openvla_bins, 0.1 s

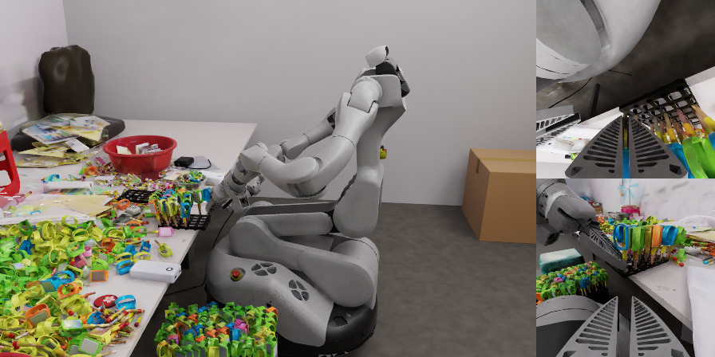R -159 110 2067, -57 62 -54, -78 -21 59, 18. L -219 117 1975, -50 49 71, -71 24 -66, 6. Base. Camera 829, 0 -94 -34

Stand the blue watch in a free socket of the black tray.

128 128 128 128 128 128 42 128 129 128 128 128 128 0 128 128 128
